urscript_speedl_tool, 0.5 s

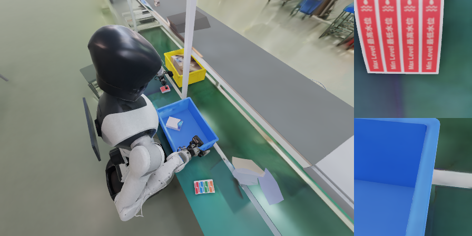R 188 835 304, 80 22 56, 58 1 -82, 120. L -129 967 1014, 22 97 9, 38 0 -93, 119. Camera 1054, 0 85 52, 100 0 0

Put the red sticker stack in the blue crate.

speedl(in_tool([0.000, 0.000, 0.000, 0.00, 0.00, 0.00]), a=5) # right
rq_move(0) # right
speedl(in_tool([-0.006, -0.021, 0.019, 0.01, 0.00, -0.04]), a=5) # left
rq_move(0) # left
